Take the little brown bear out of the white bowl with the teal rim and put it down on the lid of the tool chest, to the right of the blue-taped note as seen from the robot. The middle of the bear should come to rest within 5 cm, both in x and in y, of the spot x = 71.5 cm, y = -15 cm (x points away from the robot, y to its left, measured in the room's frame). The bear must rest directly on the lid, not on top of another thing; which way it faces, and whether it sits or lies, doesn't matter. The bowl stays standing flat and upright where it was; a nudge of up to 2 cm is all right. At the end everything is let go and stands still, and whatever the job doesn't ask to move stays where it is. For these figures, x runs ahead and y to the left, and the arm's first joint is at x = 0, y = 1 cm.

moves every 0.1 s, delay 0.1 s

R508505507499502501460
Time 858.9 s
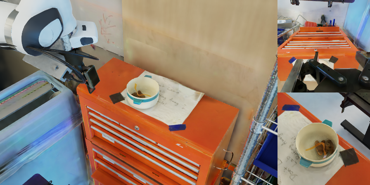C542 R458649419509599513418500557089e401581302

R515510514499505502460
R523514522498507503463
R524513523498507503473
R519509518498505502483
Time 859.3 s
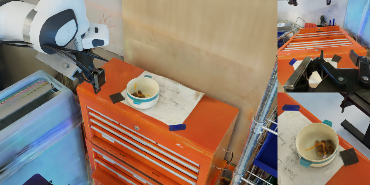C542 R465654425506599511423498563061e406581309

R519510517498506502493
R521511519498507502500
R523513521498506503500
R523513521498507503500
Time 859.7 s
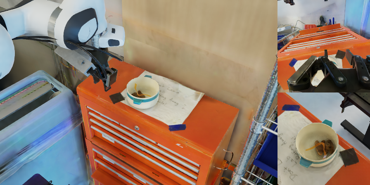C542 R475660434502600507430496571049e416584322

R522511520498507503500
R521510520498506503500
R523512521498507503500
R523512521498507503500
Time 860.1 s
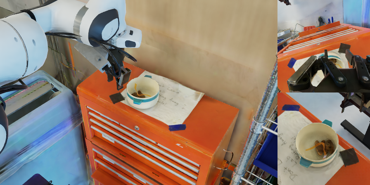C542 R483665441499600505437495578049e425588332

R521512520498506503500
R522512521498507502500
R521512521498507502500
R519512519498506503500
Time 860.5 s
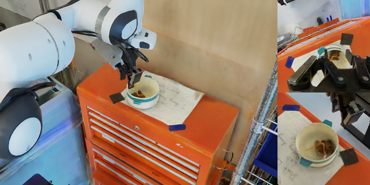C542 R492671450495600503446494584049e434596343

R512507512498503502500
R509504509499502501500
R507505508499503501500
R509509508499503501500
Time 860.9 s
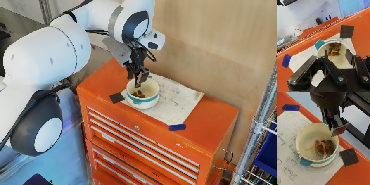C542 R497675455492600502451495587049e440604351

R508508508
R505503506500501501500
R503501504
R504503504500502501500
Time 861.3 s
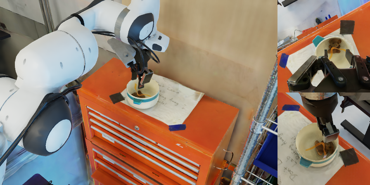C542 R500678458491600501453495588049e442608354

R504504505
R504503505
R503502504499501500500
R501500502
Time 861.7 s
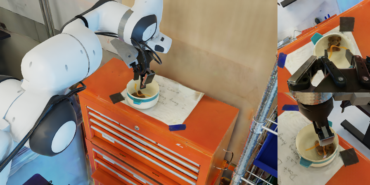C542 R502680459490600501455495589049e444611356

hold
hold
hold
hold
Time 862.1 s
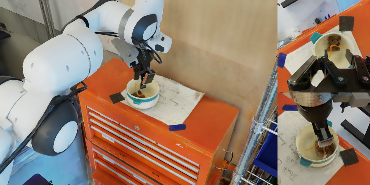C542 R502680460491600501455495589049e444612357

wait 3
R498510500500501501500
R496520501500501503500
R496525502500501503500
R498521502
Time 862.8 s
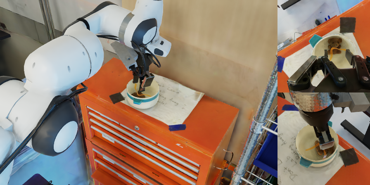C542 R501687459488599500456495590049e444613357

R497515501501501502500
R497508501
R498506501
R498507501
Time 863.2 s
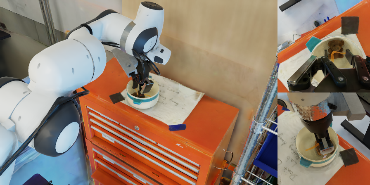C542 R500691460487599500457494590049e445613358

R498509501
R499509501
R499507501
R498507501
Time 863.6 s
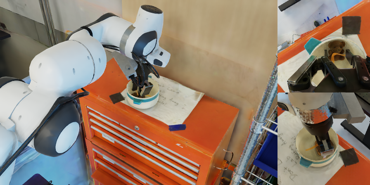C542 R499694460487599500457494590049e445613358

R498507501
R499504501501500500460
R499502501501500500460
R499501501500500500460
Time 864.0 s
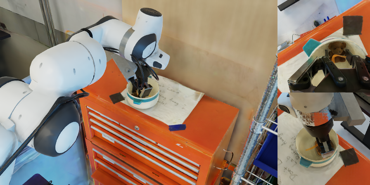C542 R499696460487599500457494590043e445613358

R499501501500500500461
R500501501500500500462
R500501501500500500462
R502488501500500500462
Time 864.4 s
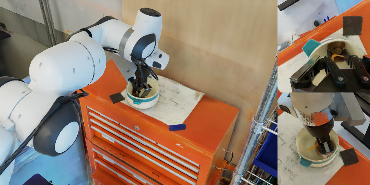C542 R499696460487599500457494590038e445613358

R504476500
R508459497
R511454494
R519468487
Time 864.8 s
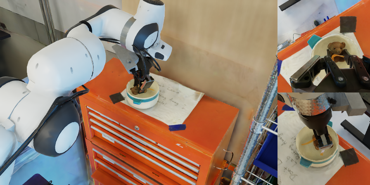C542 R501684459487599501458494590037e445613357

R525485482
R529496479
R515495489
R513497488
